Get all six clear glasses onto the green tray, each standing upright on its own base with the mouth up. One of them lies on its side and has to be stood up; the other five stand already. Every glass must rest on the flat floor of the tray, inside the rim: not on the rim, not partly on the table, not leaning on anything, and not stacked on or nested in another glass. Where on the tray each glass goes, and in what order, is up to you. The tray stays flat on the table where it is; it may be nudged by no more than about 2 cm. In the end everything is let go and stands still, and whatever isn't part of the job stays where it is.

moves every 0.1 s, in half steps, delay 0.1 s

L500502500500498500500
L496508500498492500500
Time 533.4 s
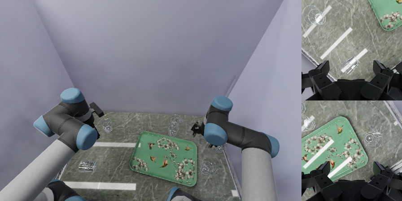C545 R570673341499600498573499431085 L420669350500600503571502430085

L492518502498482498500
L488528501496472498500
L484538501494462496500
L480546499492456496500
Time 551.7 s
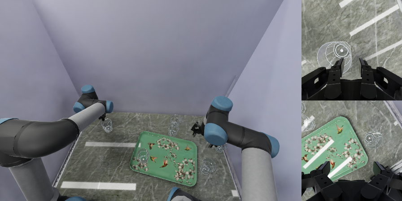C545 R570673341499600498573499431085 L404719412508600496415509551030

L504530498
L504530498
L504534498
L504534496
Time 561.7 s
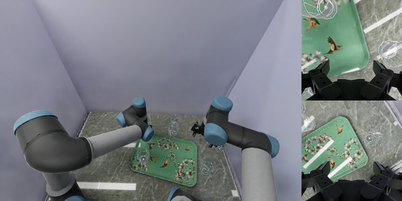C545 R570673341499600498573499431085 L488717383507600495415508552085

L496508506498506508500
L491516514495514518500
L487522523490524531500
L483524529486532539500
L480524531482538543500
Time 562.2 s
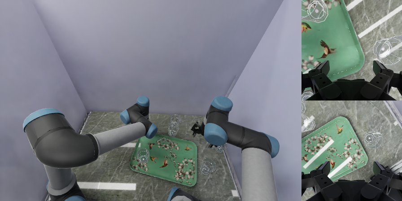C545 R570673341499600498573499431085 L485720386493599491420500560085

L476522533478542545500
L476516533474546547500
L476508533472548547500
L476500533470548546500
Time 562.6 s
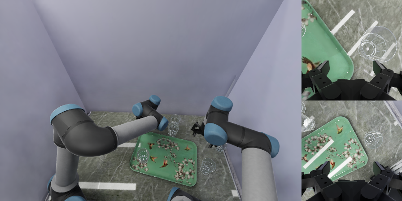C545 R570673341499600498573499431085 L480723392462591484440489580085

L480494533468544542500
L483492529468540538500
L489492525472534531500
L493492518477526523500
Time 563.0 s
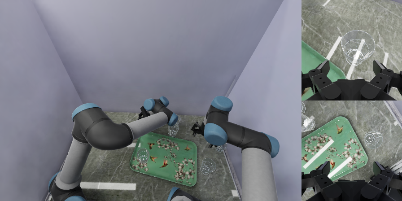C545 R570673341499600498573499431085 L476721398435574481466495594085

L497496512487516515500
L500500504494506506500
hold
L504502500
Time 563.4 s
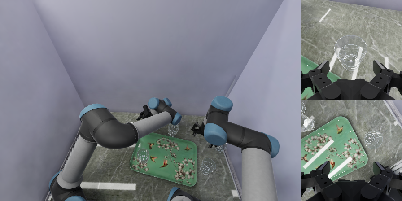C545 R570673341499600498573499431085 L475720400428567482476500597085

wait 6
L492508496
L484514495
L476520493
L474518493
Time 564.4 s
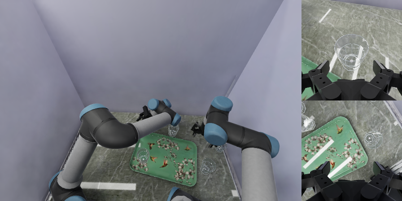C545 R570673341499600498573499431085 L474723400427566482476500597085

L472518493
L478512495
L478512497
L476512497
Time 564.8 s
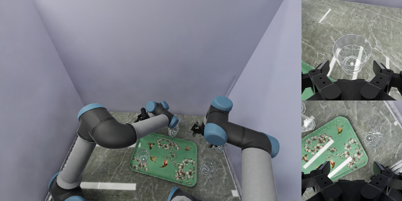C545 R570673341499600498573499431085 L470726398427566482476500597085

L470516496
L470516496
L472518495
L472518497
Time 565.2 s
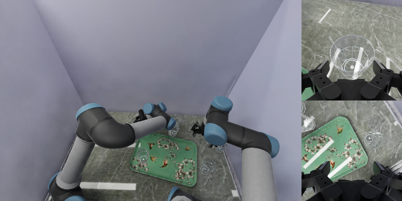C545 R570673341499600498573499431085 L466730397427566482476500597085

L474516497
L480508499
L486504499
L488502499
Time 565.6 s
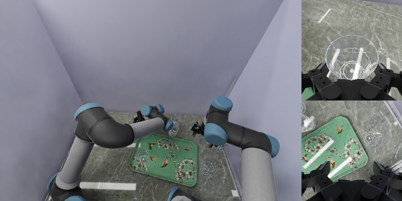C545 R570673341499600498573499431085 L463733397427566482476500597085

L490500499
L492498500
L494496502500500498475
L494494502500500498475
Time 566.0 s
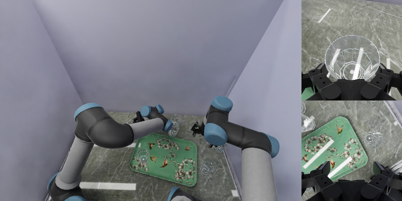C545 R570673341499600498573499431085 L462734396427566482476500597084

L494494502500500500477
L496494500502500500485
L496484500500500500485
L498474500500500500485
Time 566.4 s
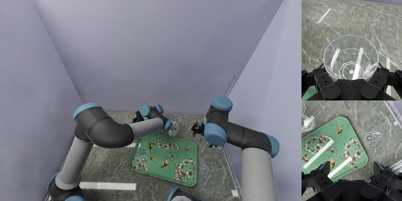C545 R570673341499600498573499431085 L461733396428567482476500597075

L500466500
L502464502
L502462502
L502462502
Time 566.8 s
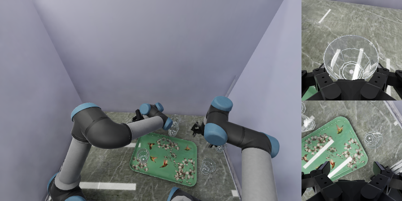C545 R570673341499600498573499431085 L461728396427566482476500597075

L502468500
L502480502
L502490502
L502496502
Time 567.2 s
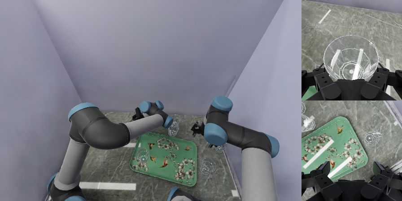C545 R570673341499600498573499431085 L461724396427566482476500597075

L502496502
hold
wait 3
L510502494500494498490
L531504478502478496490
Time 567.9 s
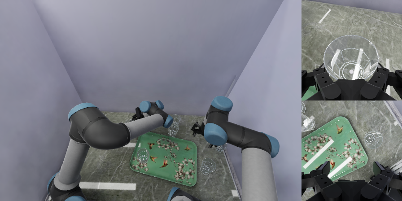C545 R570673341499600498573499431085 L461723396428566482476500597075

L564508457502456492490
L595508437502436494490
L616504426500424496490
L626496426498420502490
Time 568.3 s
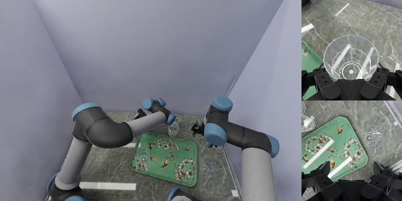C545 R570673341499600498573499431085 L473723389439570463449500586075

L623490434494424504490
L606488449492438506490
L570494466494460506490
L533500484496482504490
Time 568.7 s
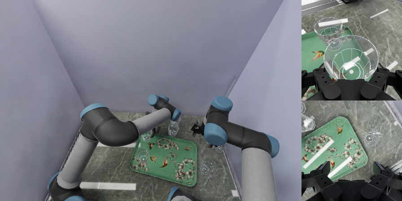C545 R570673341499600498573499431085 L494720378459567438417501556075

L510506496
L502508498
L500508498
L500508498
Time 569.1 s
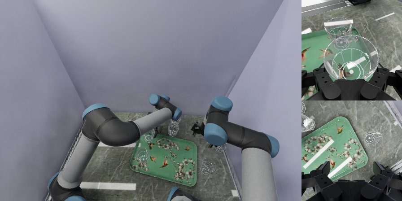C545 R570673341499600498573499431085 L496720377462567436414500552075

L500506498
L500504498
hold
hold
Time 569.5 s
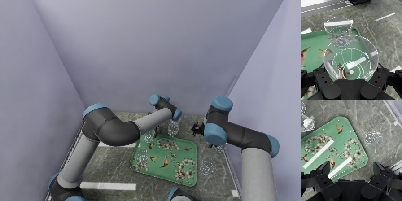C545 R570673341499600498573499431085 L496721377461566436414500552075

L500514500
L500526500
L500534500
L500534500
L500534500
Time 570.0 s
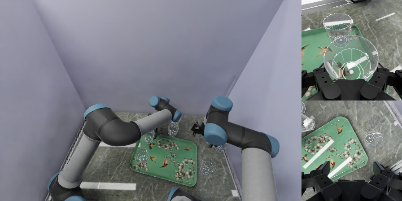C545 R570673341499600498573499431085 L496725377461566436414500552075

L498536500
L498534498
L498526498
L500518500
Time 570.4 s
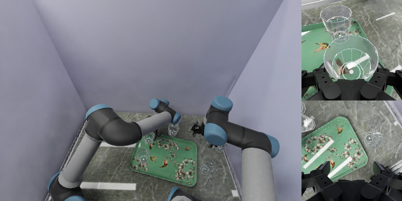C545 R570673341499600498573499431085 L496730376461566436414500552075

L500510500
L500508500
L500502500500500500514
L500500500500500500510
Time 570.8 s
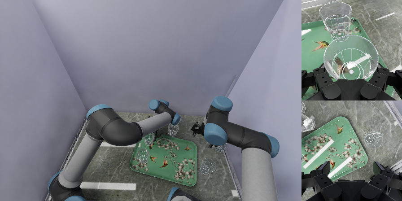C545 R570673341499600498573499431085 L496732376461566436414500552075

L500500500500500500510
L500498500
L504490508
L509482516
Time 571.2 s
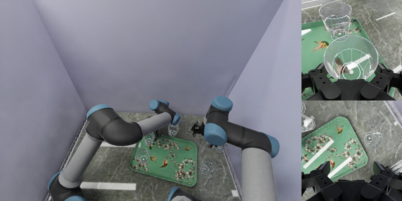C545 R570673341499600498573499431085 L496732376461566436414500552085

L513478521
L511478523
L509480522
L507476520
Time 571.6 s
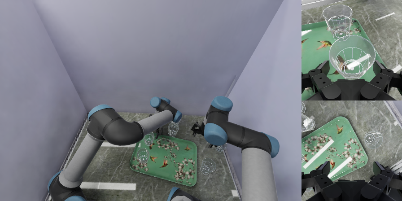C545 R570673341499600498573499431085 L499728380461566436414500552085

L507474516
L505470516
L505470516
L505470516
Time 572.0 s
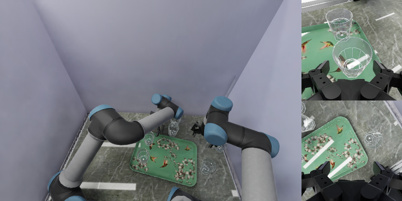C545 R570673341499600498573499431085 L500724382461566436414500552085

L505470516
L501482512
L498492506
L496500502
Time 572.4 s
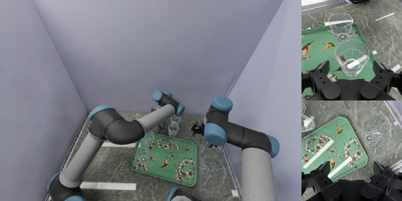C545 R570673341499600498573499431085 L502719384461566436414500552085

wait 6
L494494502502500498500
L478478507506500494500
L453456512509498488500
L423432516515498481500
L397414515519498477500
